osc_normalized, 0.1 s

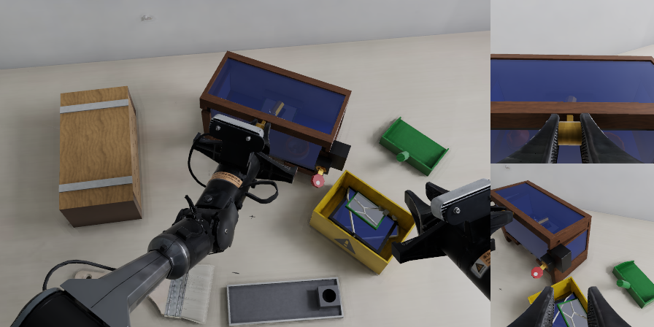R 260 -236 275, 85 22 -47, 25 -97 -1, 25. L 445 -47 175, 83 -46 -32, -48 -88 0, 16. Camera 4 33 950, 44 -6 -89, -13 -99 0

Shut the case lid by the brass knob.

[0.000, 0.000, 0.000, 0.000, 0.000, 0.000, 0.48, -0.001, 0.001, -0.019, 0.000, 0.000, 0.000, 0.78]
